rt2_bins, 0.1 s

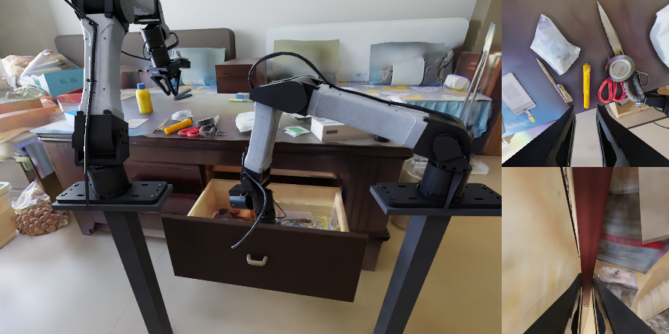R 108 -7 248, -37 -14 -92, 92 -21 -34, 16. L 451 330 651, 17 -10 -98, -43 -90 2, 31. Camera -408 1 801, 89 7 -45, 6 -100 -3

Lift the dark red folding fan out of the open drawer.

0 127 120 134 128 128 128 255 128 128 128 128 128 128 175
